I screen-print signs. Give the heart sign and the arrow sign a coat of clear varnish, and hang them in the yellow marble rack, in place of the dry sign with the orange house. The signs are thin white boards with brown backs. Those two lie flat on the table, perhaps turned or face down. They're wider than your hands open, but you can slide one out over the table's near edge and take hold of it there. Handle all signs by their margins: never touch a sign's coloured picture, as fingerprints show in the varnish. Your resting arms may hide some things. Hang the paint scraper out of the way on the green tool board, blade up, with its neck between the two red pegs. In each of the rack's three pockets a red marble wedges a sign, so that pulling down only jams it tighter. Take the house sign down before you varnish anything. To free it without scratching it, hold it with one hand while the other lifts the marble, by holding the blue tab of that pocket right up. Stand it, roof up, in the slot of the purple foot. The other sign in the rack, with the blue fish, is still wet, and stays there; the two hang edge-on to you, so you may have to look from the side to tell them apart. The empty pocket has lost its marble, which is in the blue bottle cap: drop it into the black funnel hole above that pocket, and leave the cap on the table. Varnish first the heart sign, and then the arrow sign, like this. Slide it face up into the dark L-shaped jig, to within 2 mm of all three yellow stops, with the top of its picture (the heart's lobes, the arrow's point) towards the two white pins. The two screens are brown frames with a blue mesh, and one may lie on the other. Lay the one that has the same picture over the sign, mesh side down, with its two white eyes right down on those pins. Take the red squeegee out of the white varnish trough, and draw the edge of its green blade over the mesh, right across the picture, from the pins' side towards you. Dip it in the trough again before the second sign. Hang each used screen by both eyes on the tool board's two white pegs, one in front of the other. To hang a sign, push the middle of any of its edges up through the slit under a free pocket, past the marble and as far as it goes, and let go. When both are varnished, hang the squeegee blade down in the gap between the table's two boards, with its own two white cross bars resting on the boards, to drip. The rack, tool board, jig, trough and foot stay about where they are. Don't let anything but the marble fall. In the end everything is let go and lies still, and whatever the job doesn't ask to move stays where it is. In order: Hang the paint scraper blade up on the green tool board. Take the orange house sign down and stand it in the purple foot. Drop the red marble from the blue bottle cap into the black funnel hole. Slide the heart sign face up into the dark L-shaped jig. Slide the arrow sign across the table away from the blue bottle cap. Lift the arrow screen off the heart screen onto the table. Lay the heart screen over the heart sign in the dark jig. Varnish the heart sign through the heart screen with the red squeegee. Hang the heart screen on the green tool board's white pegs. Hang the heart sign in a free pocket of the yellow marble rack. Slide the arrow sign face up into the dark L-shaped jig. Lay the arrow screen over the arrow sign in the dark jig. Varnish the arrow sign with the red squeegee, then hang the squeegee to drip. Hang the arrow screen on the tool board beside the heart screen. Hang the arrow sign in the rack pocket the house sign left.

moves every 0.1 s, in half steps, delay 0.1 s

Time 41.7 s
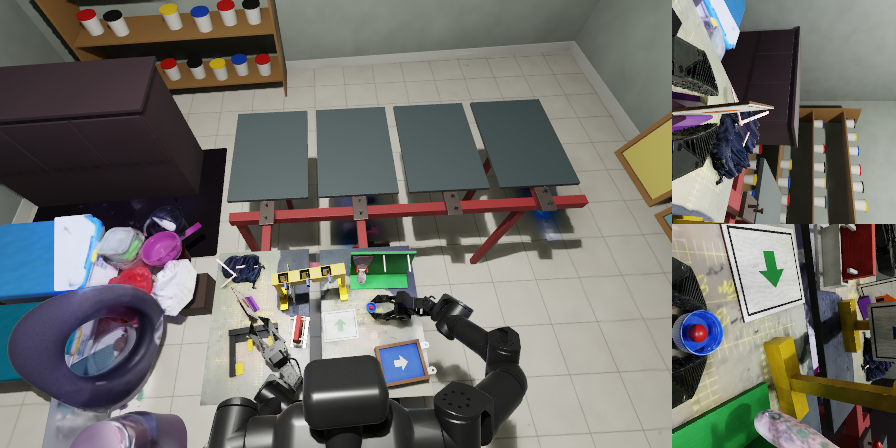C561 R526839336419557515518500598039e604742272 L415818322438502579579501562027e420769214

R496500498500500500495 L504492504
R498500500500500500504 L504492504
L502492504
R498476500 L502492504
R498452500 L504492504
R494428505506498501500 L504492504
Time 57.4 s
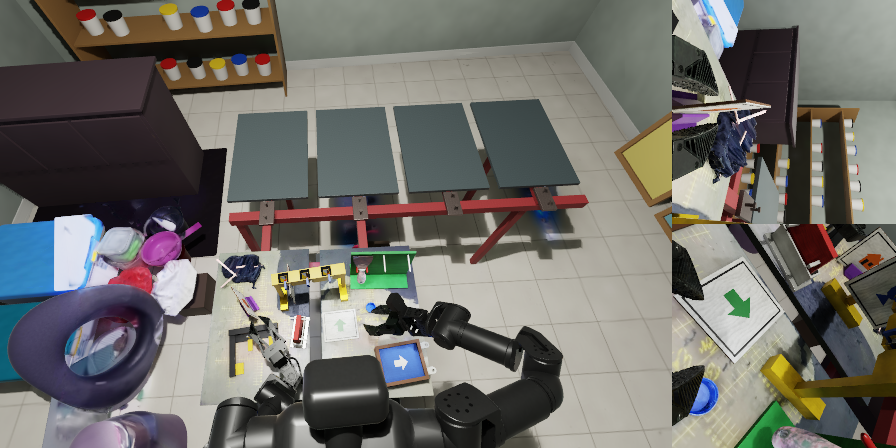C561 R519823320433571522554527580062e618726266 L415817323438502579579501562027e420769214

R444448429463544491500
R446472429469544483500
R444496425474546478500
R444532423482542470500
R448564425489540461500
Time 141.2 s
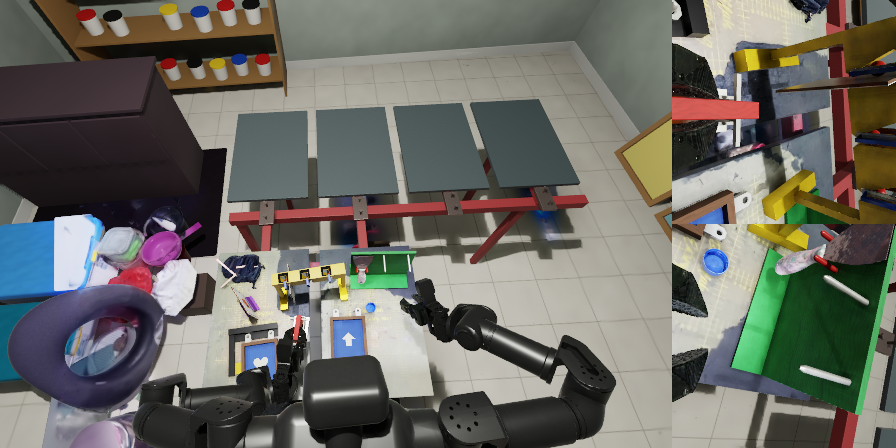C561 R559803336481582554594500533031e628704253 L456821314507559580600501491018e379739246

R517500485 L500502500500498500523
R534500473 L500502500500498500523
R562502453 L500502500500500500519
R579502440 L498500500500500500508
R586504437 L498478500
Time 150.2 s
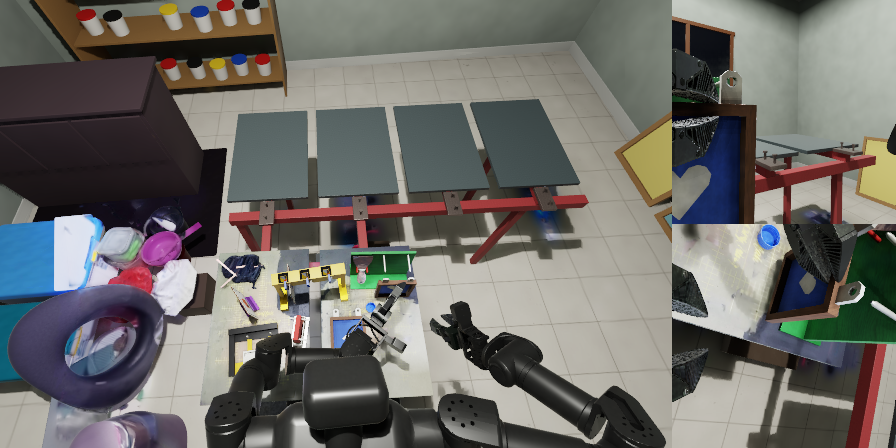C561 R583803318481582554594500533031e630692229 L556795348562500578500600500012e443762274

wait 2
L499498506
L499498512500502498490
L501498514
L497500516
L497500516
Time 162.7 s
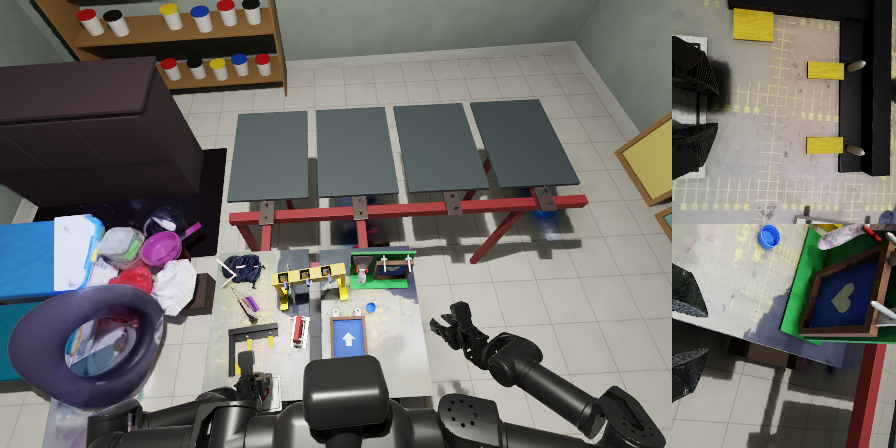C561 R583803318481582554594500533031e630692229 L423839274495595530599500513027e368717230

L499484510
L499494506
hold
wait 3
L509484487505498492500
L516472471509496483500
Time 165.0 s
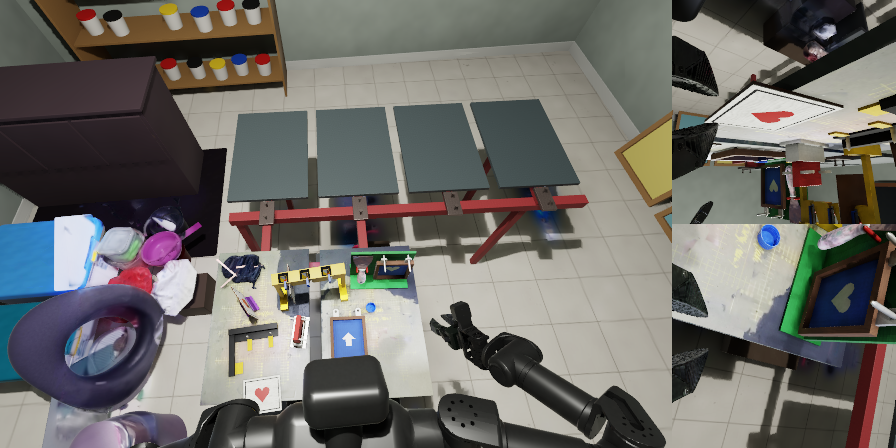C561 R583803318481582554594500533031e630692229 L423838240557527577522404518026e380736209

L491512515507474483500
L497506532505486492500
L509504539
L507500535
L506498523
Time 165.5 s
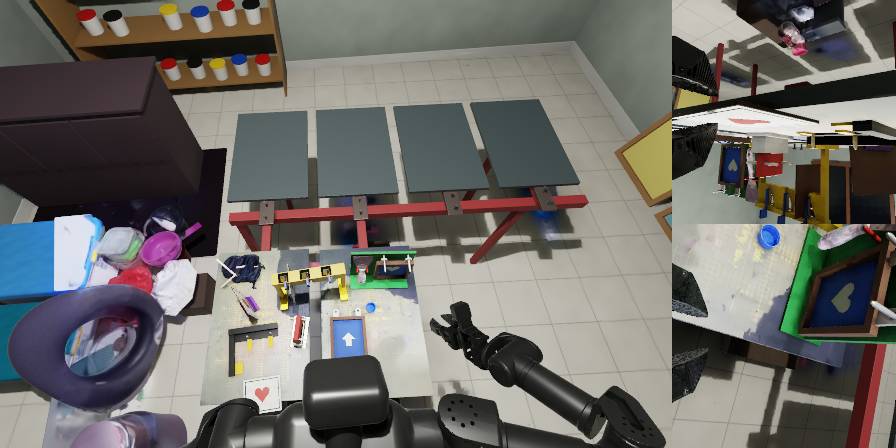C561 R583803318481582554594500533031e630692229 L423840246546519587509402516026e387745206

L503498510
hold
hold
hold
hold
L500500500500500500473
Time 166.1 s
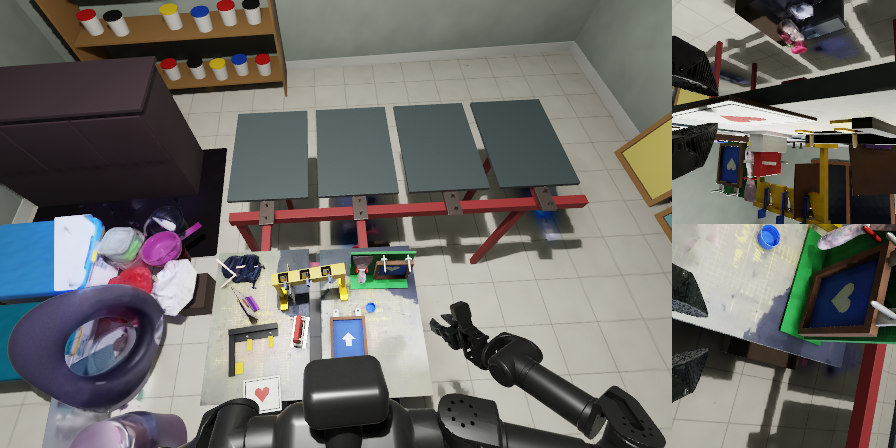C561 R583803318481582554594500533031e630692229 L423840248546518587509402516026e387744207

L500500500500500500473
L500500500500500500482
L498506498498500500493
L498506498498500500493
L498506498498500502493
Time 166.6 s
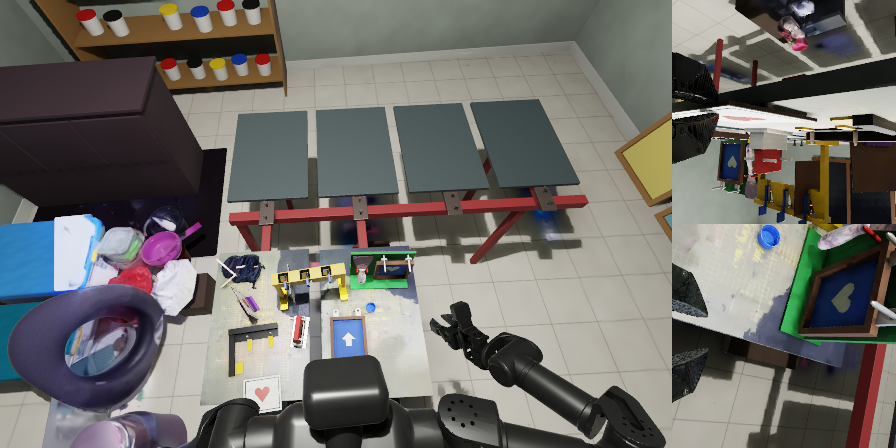C561 R583803318481582554594500533031e630692229 L423839248547517587508401515008e386744207

L500504498
L500504498
L498484496
L498464496
L498450498498500502494
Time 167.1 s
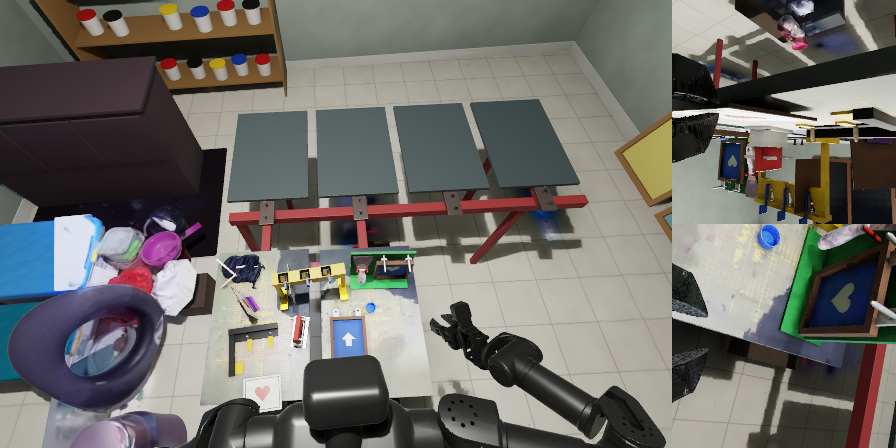C561 R583803318481582554594500533031e630692229 L424836249547517587509401515006e384741208

L502446498498502504500
L516436519499516514500
L529432537500528524500
L535422555501536532497
L545420560499542536497
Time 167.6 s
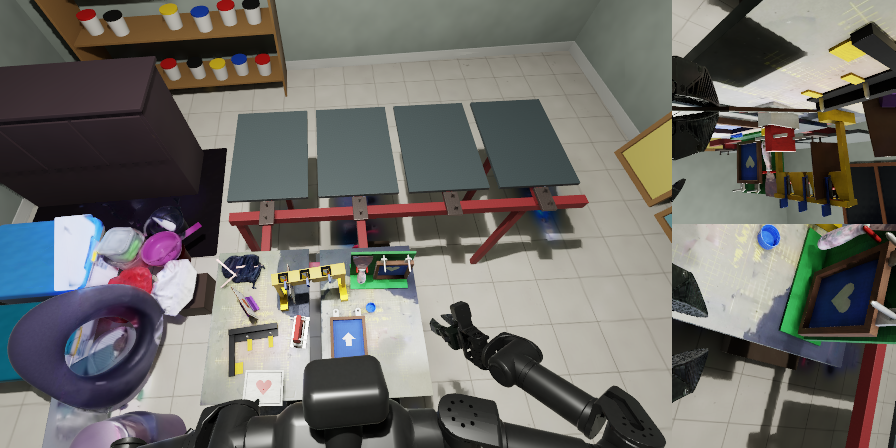C561 R583803318481582554594500533031e630692229 L427822255556526579526404513004e373725215

L550422568503544540497
L554428575507544541497
L562440577511546539497
L566450580513548537497
L573460582515542537497
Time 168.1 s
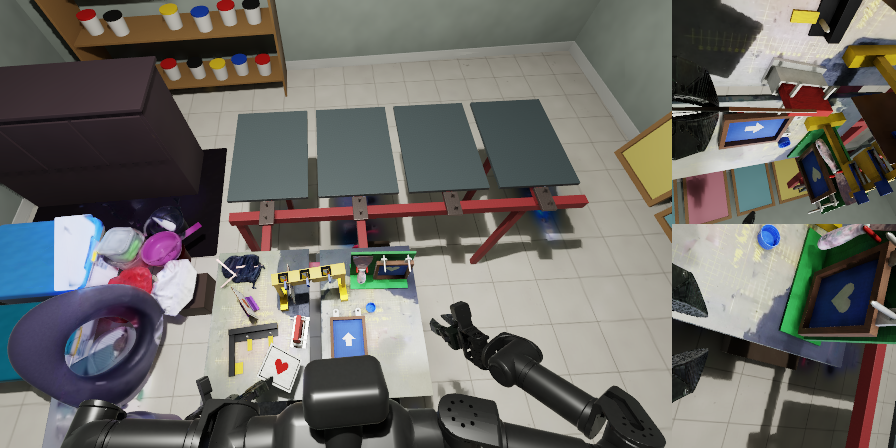C561 R583803318481582554594500533031e630692229 L441807271569548554561421492004e366700233

L577466587519538540497
L585482585521524538497
L587492588525510534497
L585502583526486530497
L577508585527468532497
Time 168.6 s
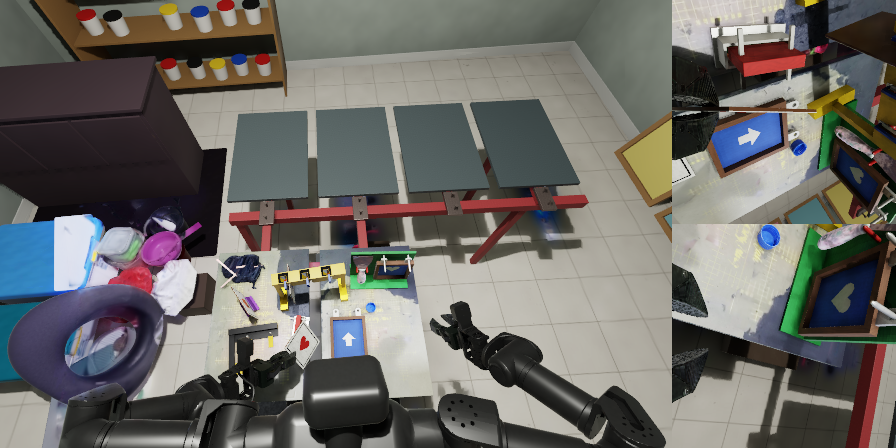C561 R583803318481582554594500533031e630692229 L461806294554566552584457468004e370708234

L568510572524458528497
L558506571522452524497
L550508570518452528497e624692482
L548510572515454531497e649672515
L546510574514464527497
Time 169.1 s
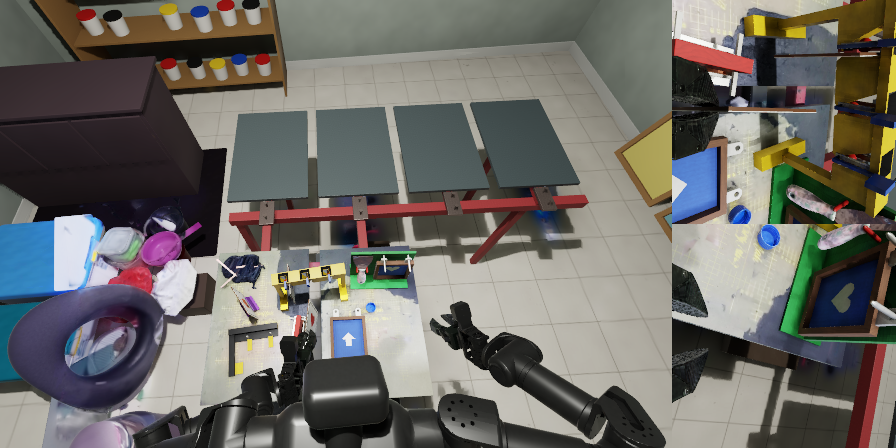C561 R583803318481582554594500533031e630692229 L470809311509564576599487499004e386749223

L539520563510472523497
L518536548505484514497
L511550533502496504497
L495546534
L493536538e520510506
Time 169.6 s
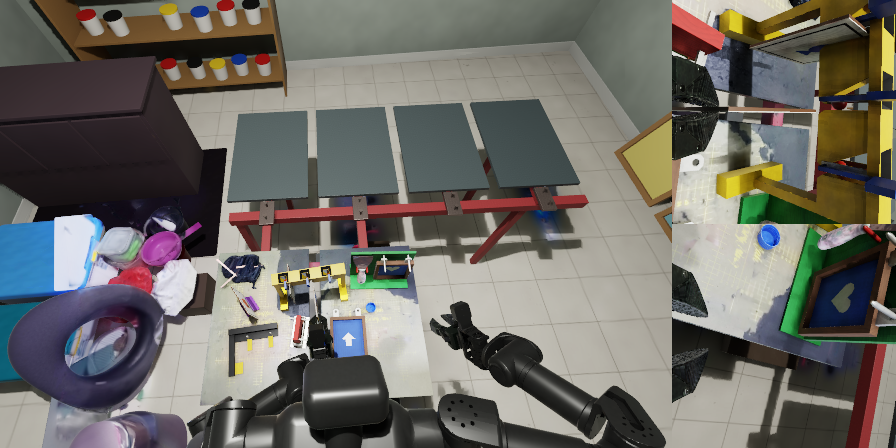C561 R583803318481582554594500533031e630692229 L475817324487559580599500515004e409767229

L490516549e517508513
L486506551
L487500555
L487498557
L488498551
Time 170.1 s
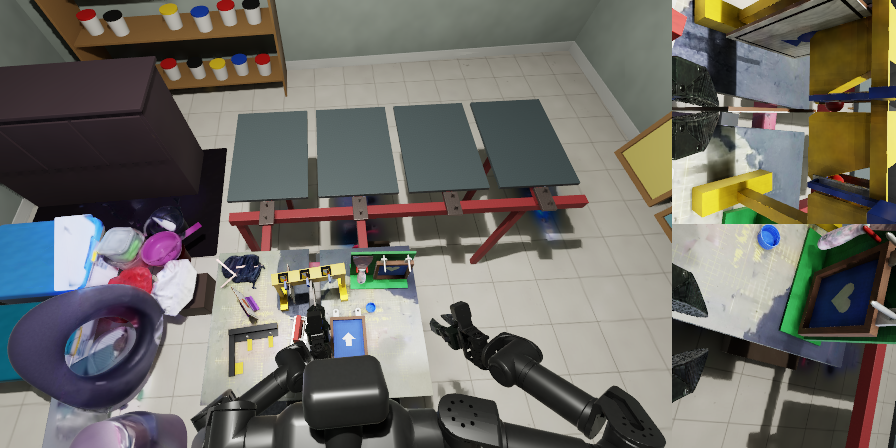C561 R583803318481582554594500533031e630692229 L472820336487559580599500515004e411768234

L490498547
L495498534
L496500522
L499502510
hold
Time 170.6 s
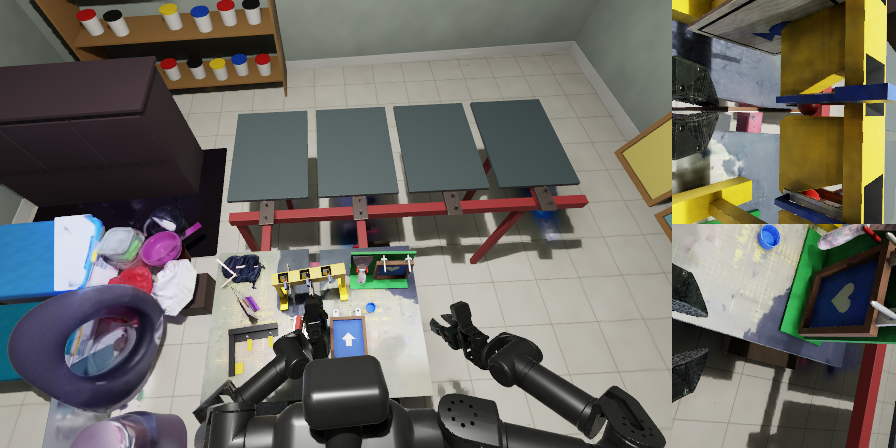C561 R583803318481582554594500533031e630692229 L470819345487558580599501516004e412768239

hold
L504502498
L504502498
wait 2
L500496500
L500490500
L498486502
L498486504
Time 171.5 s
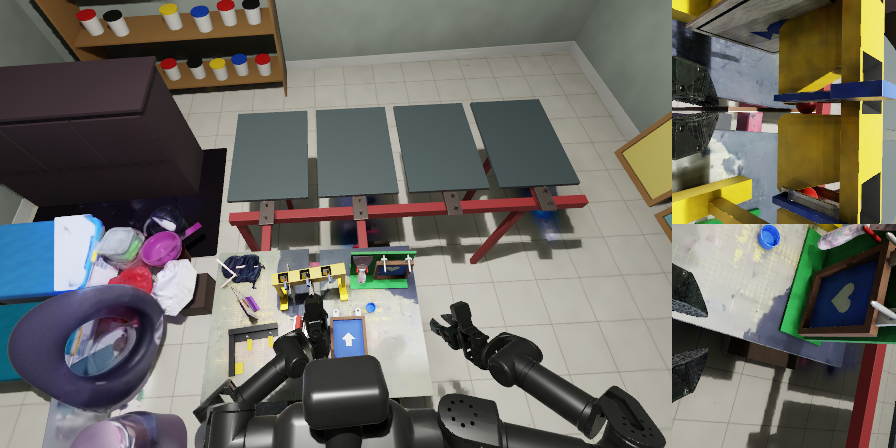C561 R583803318481582554594500533031e630692229 L471818345487559580599500515004e412768239

L498484502
L498486502
L498486502
L498484500
L498482502
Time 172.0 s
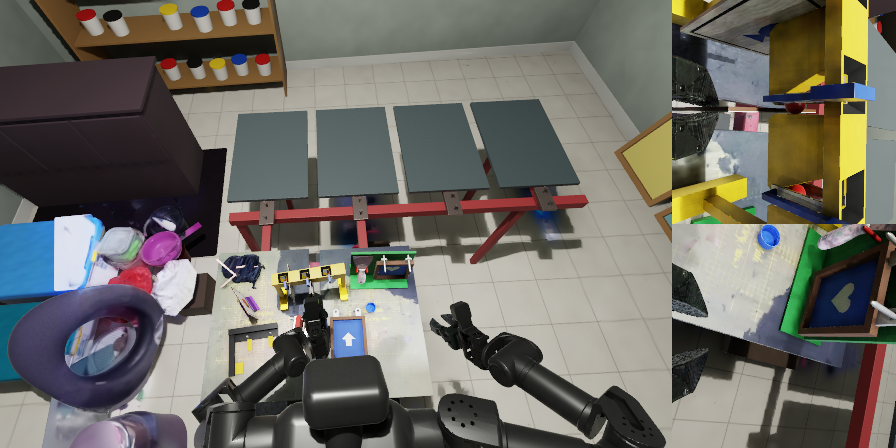C561 R583803318481582554594500533031e630692229 L471816345487559580599500515004e412768239

L498486502
L498486502
L500484502
L498482502
L498478504
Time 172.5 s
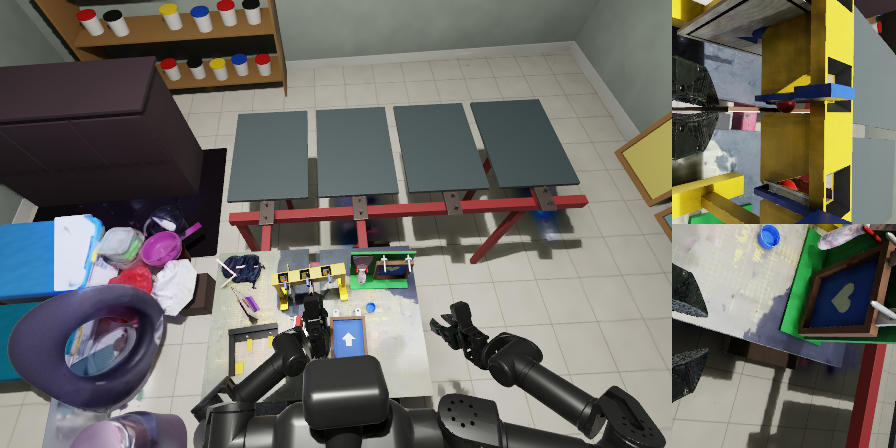C561 R583803318481582554594500533031e630692229 L471813344487560579599501515004e411768240

L498474506
L497472508
L500500500500500500497
L500500500
hold
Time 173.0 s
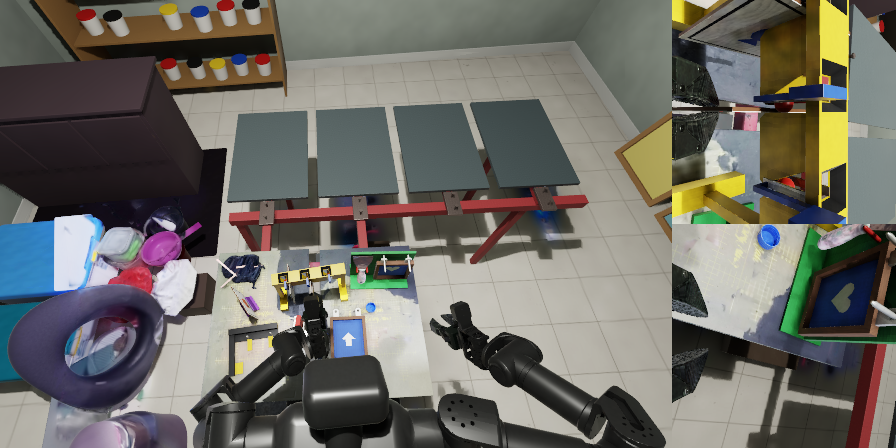C561 R583803318481582554594500533031e630692229 L471812344487560579599501515004e411767240

hold
hold
L500492500
L500486502
L499482506
L499476508
